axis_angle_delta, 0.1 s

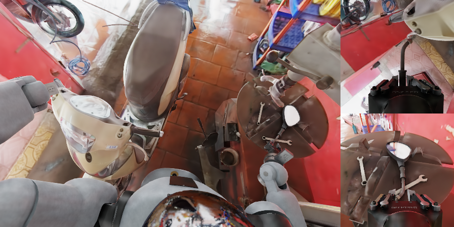R 343 -513 61, 62 -47 -63, -60 -80 2, 28. L 317 658 376, 22 74 -64, -70 -33 -63, 19. Camera 95 34 962, 36 4 -93, 12 -99 0

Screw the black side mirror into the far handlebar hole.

right rotation: 0.30 0.66 0.69 0.1; gripper: 2.9
left position: 0.1 -0.4 -0.7; rotation: 0.72 0.33 0.61 1.7; gripper: 0.0
